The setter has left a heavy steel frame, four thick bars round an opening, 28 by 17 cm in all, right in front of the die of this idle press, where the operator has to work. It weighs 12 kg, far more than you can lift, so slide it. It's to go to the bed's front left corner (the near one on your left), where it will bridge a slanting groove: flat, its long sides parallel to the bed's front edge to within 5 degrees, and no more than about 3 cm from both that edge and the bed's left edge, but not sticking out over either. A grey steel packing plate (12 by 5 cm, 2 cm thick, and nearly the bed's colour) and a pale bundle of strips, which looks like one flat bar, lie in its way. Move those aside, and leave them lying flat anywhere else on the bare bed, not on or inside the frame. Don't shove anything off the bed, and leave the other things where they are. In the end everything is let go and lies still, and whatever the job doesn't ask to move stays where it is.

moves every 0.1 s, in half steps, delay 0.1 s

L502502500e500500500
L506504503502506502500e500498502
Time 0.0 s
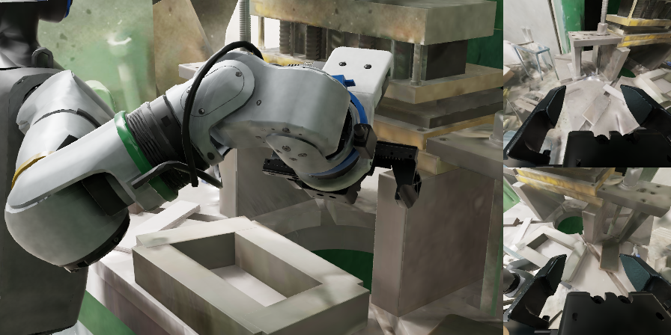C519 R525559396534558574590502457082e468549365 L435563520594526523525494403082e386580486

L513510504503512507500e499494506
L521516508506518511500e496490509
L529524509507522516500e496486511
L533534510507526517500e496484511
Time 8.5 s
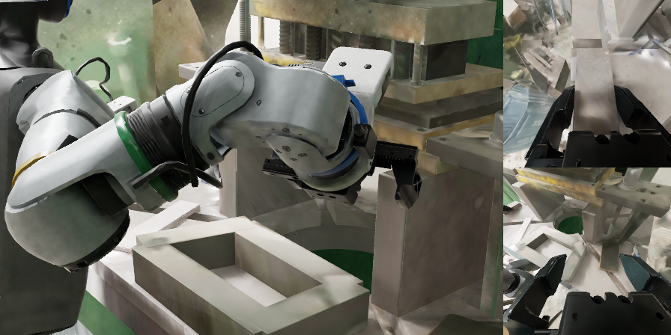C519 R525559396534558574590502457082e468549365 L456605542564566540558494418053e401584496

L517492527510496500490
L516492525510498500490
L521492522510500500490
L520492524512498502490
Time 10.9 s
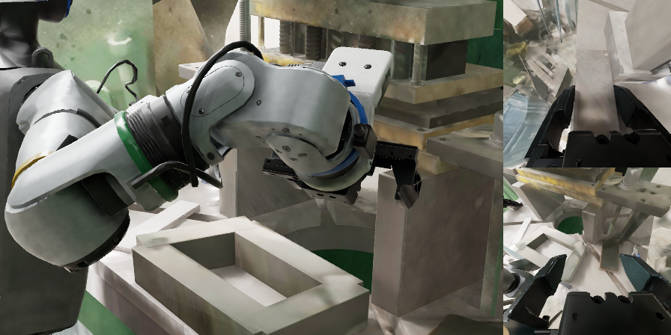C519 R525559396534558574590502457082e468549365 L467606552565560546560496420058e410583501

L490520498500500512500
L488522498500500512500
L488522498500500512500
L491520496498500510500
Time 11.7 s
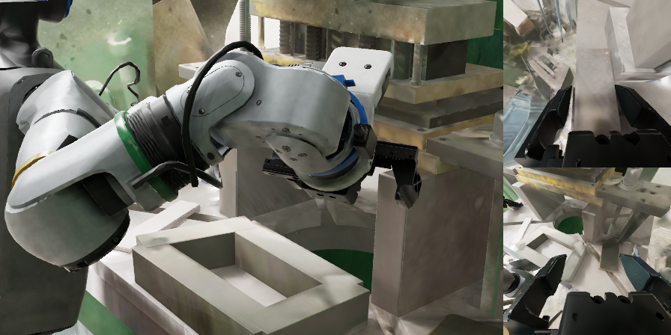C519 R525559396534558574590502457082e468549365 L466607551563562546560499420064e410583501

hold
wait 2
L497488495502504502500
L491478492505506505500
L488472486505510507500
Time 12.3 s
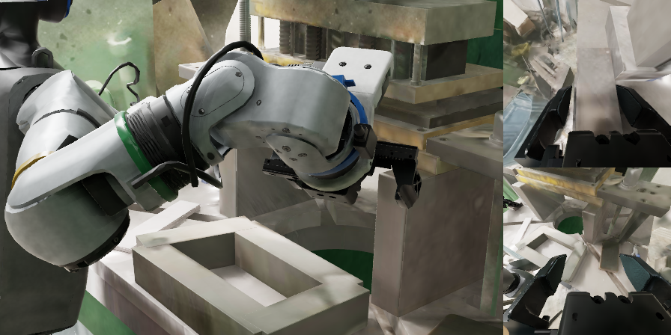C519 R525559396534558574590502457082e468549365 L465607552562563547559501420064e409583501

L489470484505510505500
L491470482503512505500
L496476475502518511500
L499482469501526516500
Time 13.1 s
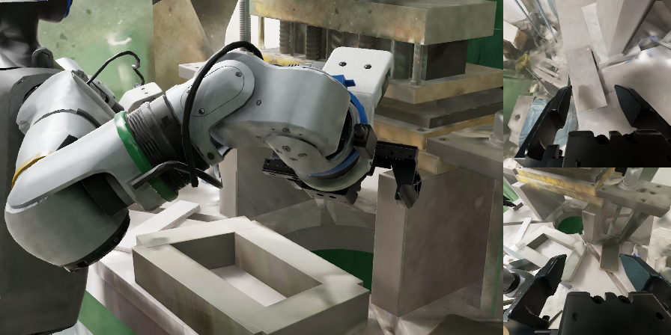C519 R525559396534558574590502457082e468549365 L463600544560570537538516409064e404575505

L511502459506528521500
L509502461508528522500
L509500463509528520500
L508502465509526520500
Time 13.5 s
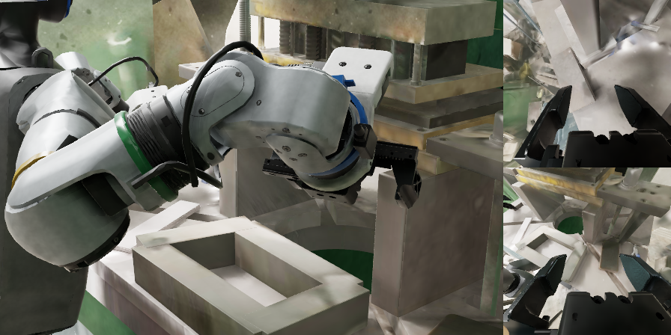C519 R525559396534558574590502457082e468549365 L465600538557576531519525405064e404570507

L509504463507526519500
L506502467509526520500
L504502468511528520500
L505502470511528520500
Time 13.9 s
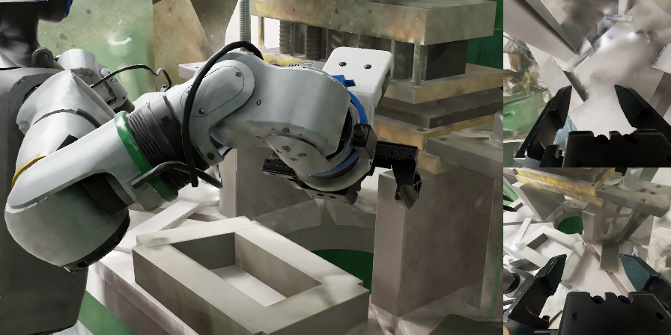C519 R525559396534558574590502457082e468549365 L466600531552581526498531405064e405566510

L505502470511528518500
L506504468511526518500
L505504470511528518500
L505504470511528520500e520470512
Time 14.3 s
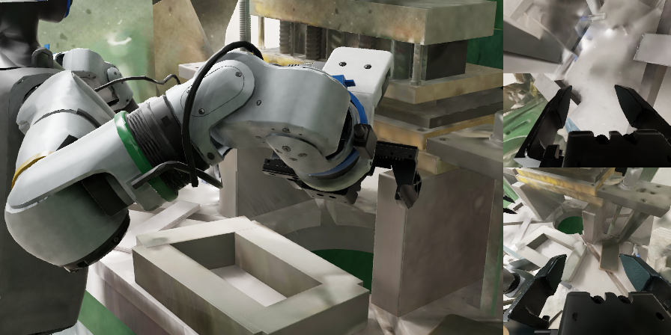C519 R525559396534558574590502457082e468549365 L468600525548585522477536409064e407561511

L501506472508528522500
L504506468507528519500
L498512463504530521500
L503504470509530518500
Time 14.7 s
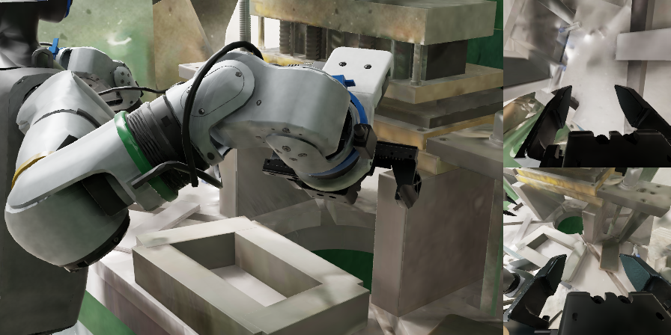C519 R525559396534558574590502457082e468549365 L469600520541589518457537418064e411556513

L503504470509532520500
L503504470509530520500
L504506468507532519500
L506506468507534517500
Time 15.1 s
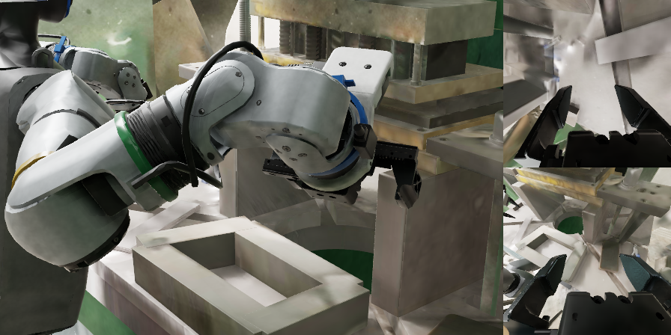C519 R525559396534558574590502457082e468549365 L469600514534593515437534430064e415553514

L505506470507534517500
L506504468505536519500
L506502468505538519500
L506504468503538519500
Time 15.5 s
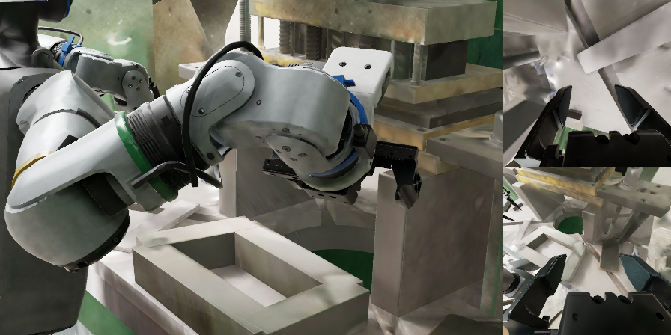C519 R525559396534558574590502457082e468549365 L469600508526596512420528446064e420550515

L506504468503538517500
L506504468501540516500
L507502471501540516500
L507502473500540514500
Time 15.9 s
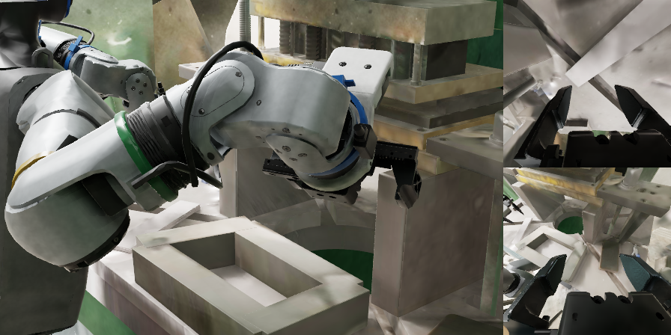C519 R525559396534558574590502457082e468549365 L469601502516598506407518468064e424548515

L507500481500528510500
L507498483499526508500
L509498481497528508500
L509498483497528508500
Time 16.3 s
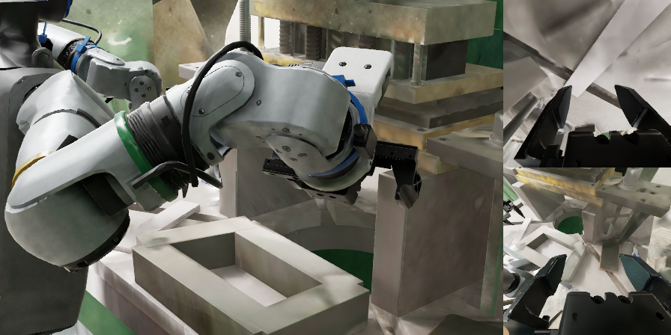C519 R525559396534558574590502457082e468549365 L469602497509600502401509486064e426547514

L509498483497528508500
L507498485495528507500
L507498485495526505500
L508496489495520503500
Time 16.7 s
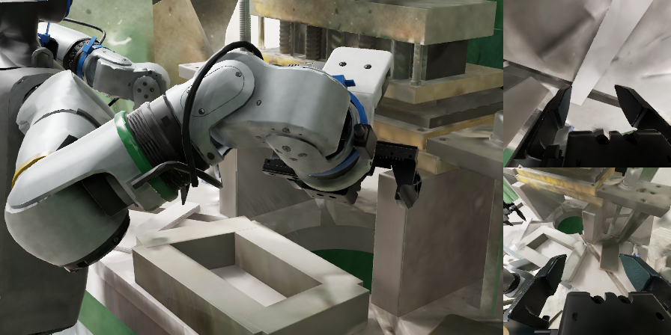C519 R525559396534558574590502457082e468549365 L469603494503600498400503503064e427547514

L508496489495520503500
L508496489495520503500
L508498487493520503500
L508498487493518503500
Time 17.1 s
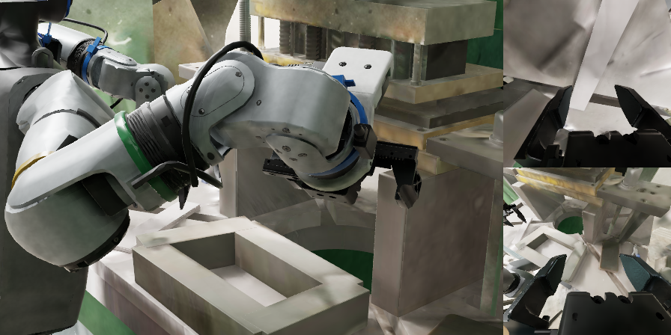C519 R525559396534558574590502457082e468549365 L468603492499600494401500515064e428547514

L508498491493514503500
L506498491493514503500e511488498
L504498489491516503500e509488497
L504498487489518504500
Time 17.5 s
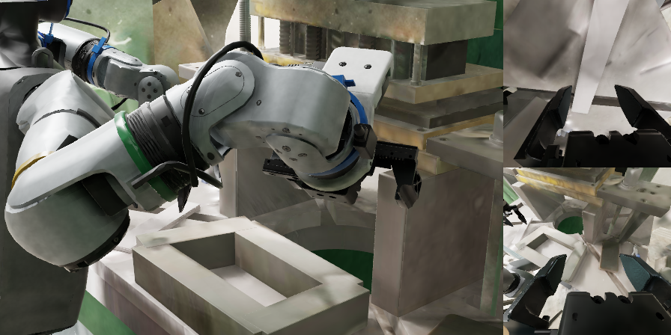C519 R525559396534558574590502457082e468549365 L468603491496600492403498524064e429547514

L502502486487518504500
L504498489489514502500
L502500488487516502500
L502500488487518504500
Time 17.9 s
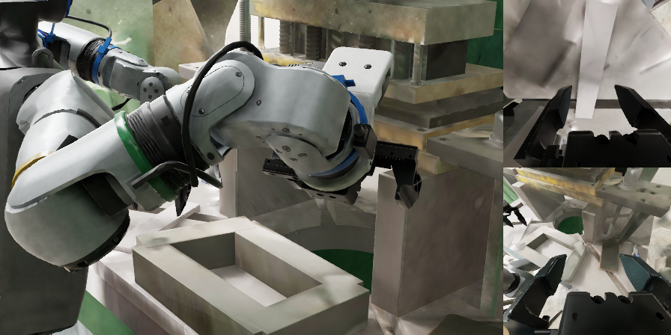C519 R525559396534558574590502457082e468549365 L468604490493599487406498535064e430546514

L502500488485522503500
L504498489485518503500
L504498491487512502500
L506496491490508500500e511490498
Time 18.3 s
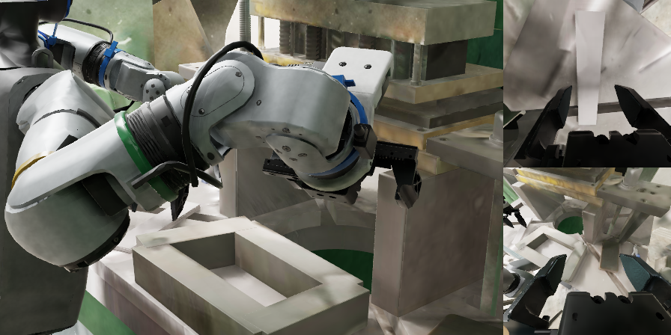C519 R525559396534558574590502457082e468549365 L467605488488597481411498545064e430547514

L508494491494504499500e509488497
L509494494
L507496493
L509496494
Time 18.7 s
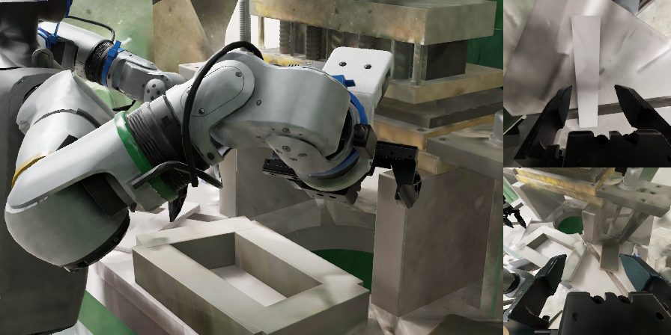C519 R525559396534558574590502457082e468549365 L466605488486597480412497548064e431546514

L509496495
L507496497
L504496499
L504498501
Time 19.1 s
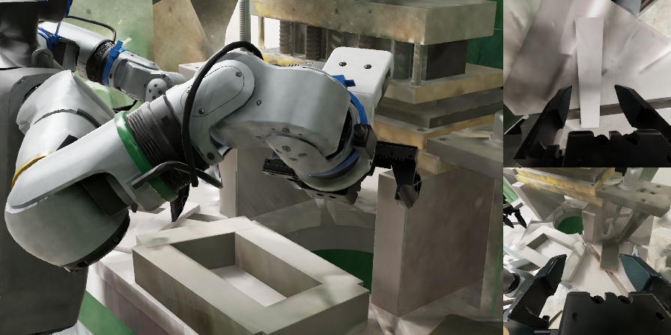C519 R525559396534558574590502457082e468549365 L467604487486597479412498548064e431546513

L502498500
hold
hold
hold
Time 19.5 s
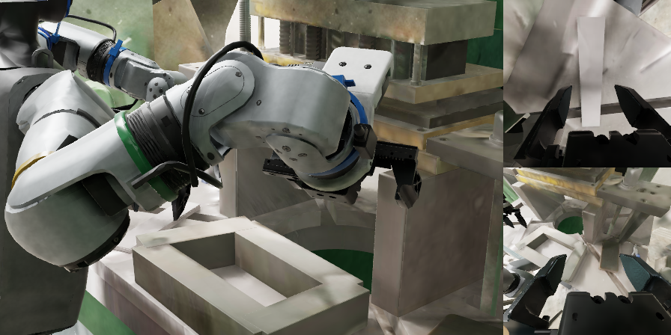C519 R525559396534558574590502457082e468549365 L467604487487597478412499547064e432546513

hold
L500508500
L498514502
L498520502
L497520504500498500500
L497520506
L497516506
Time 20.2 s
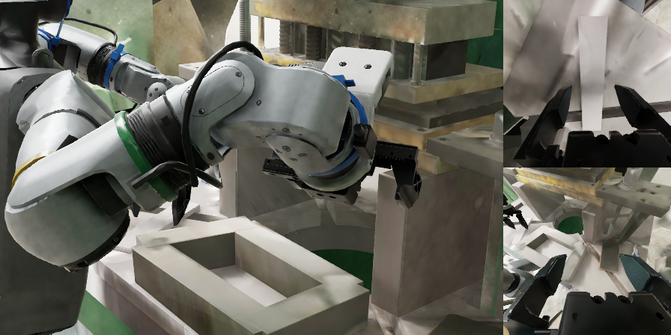C519 R525559396534558574590502457082e468549365 L468606487487596477412500547064e432547513

L497514506
L497510504502500500460
L498508502502500500460
L497506504502500500460
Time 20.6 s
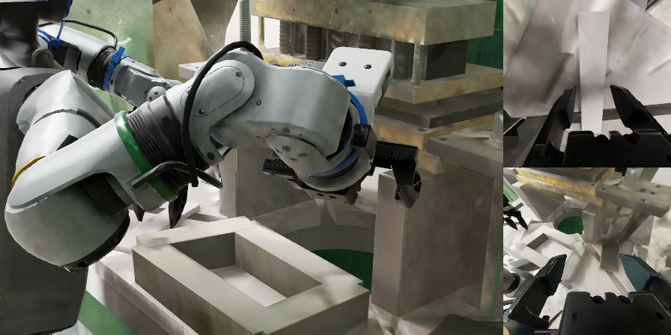C519 R525559396534558574590502457082e468549365 L468607487488596477411500546043e432548514

L495506503504500503466
L495506503504500503466
L495506503504500503466
L497498504
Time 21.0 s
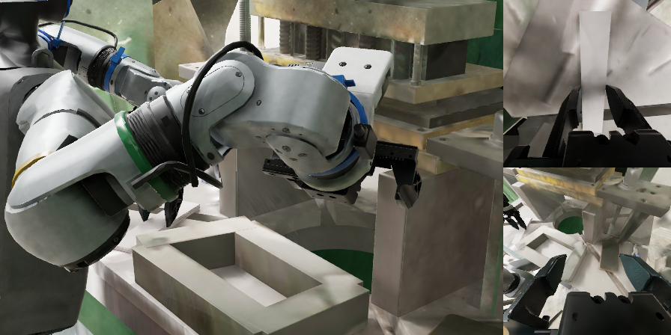C519 R525559396534558574590502457082e468549365 L468607487488597477411500546035e432548513

L497488504
L497478504
L500468500
L503470496
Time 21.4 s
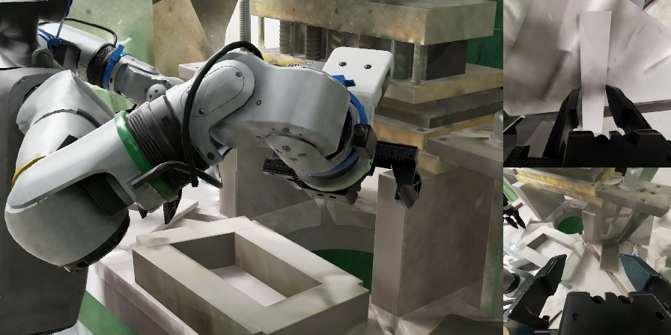C519 R525559396534558574590502457082e468549365 L467606488487597479411498546035e432547513

L503480496
L502488498
L502492498
L505492497
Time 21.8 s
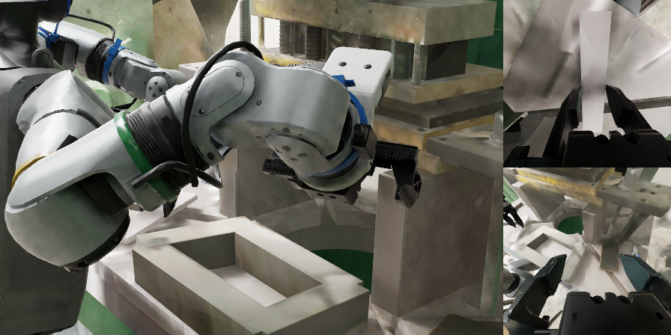C519 R525559396534558574590502457082e468549365 L467604488487597479411498546035e431546514

L505492497
L505492497
L502494498
hold
hold
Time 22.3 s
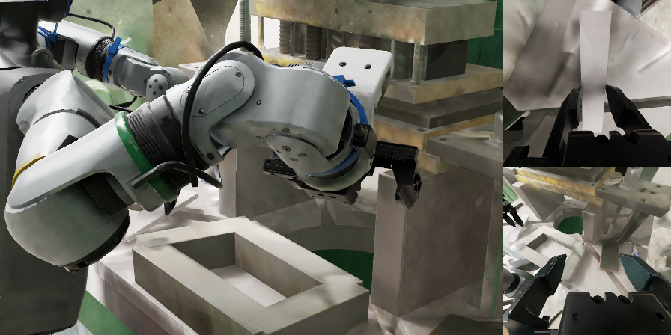C519 R525559396534558574590502457082e468549365 L467603488487597478411499546035e431546514

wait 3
L502500511498490498490
L504500523497478495490
L505502531497470493490
L505504531497468495490
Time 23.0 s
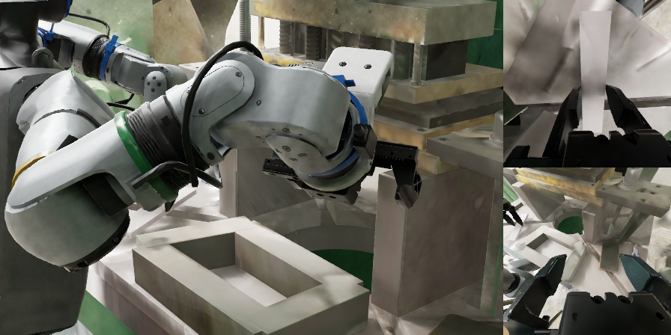C519 R525559396534558574590502457082e468549365 L467602490490597477408500540035e429545514

L505504531499466496490
L505502531499466496490
L502502533498466498490
L502504533498466498490
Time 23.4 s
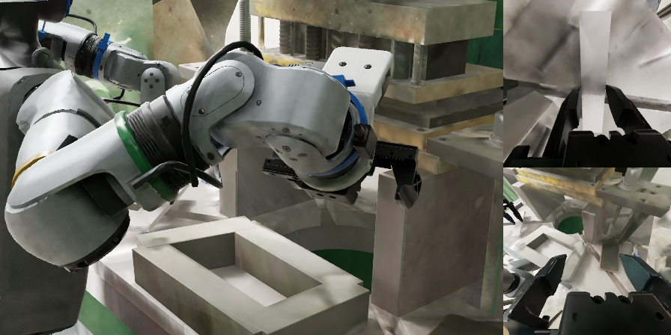C519 R525559396534558574590502457082e468549365 L468602496498597475402503521035e425545514

L502504533498464498490
L502504535500464498490
L502504533500464500490
L504506535500464500490
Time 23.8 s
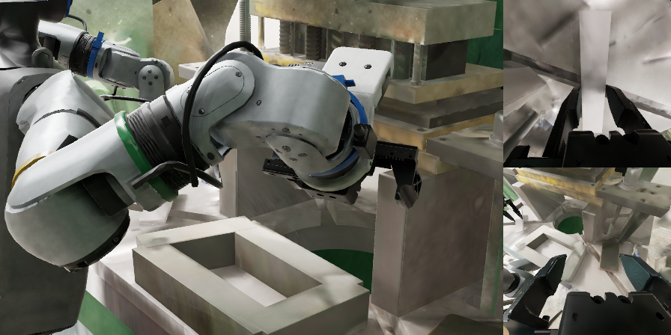C519 R525559396534558574590502457082e468549365 L468603502504597475400505501035e422545514

L504506535498462500490
L506506538500462500490
L508506536500462500490
L508506536500464498490
